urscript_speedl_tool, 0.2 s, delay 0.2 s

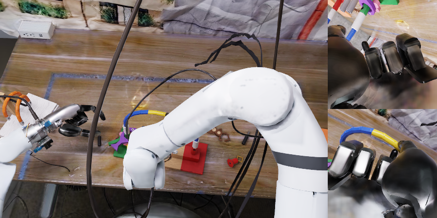R 14 828 470, 22 3 98, 20 -98 -1, 9, tips 3 -151 239, 2 -169 239, 9 -146 145, 33 -145 138, 48 -147 128. L -210 930 494, 85 49 -17, 20 -1 98, 42, tips -40 144 233, -39 195 233, -13 155 133, 7 158 128, 24 168 121. Camera 1105, 0 86 52, 100 0 0

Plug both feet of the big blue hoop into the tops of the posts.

speedl(in_tool([-0.002, -0.007, -0.001, 0.05, -0.01, -0.01]), a=5) # right
rq_move(180) # right
set_thumb([-0.014, 0.033, 0.015]) # right
set_index([-0.008, -0.040, 0.017]) # right
set_middle([0.000, 0.000, 0.000]) # right
set_ring([0.000, 0.000, 0.000]) # right
set_little([0.000, 0.000, 0.000]) # right
speedl(in_tool([0.000, 0.000, 0.000, 0.00, 0.00, 0.00]), a=5) # left
rq_move(134) # left
set_thumb([0.000, 0.000, 0.000]) # left
set_index([0.000, 0.000, 0.000]) # left
set_middle([0.000, 0.000, 0.000]) # left
set_ring([0.000, 0.000, 0.000]) # left
set_little([0.000, 0.000, 0.000]) # left
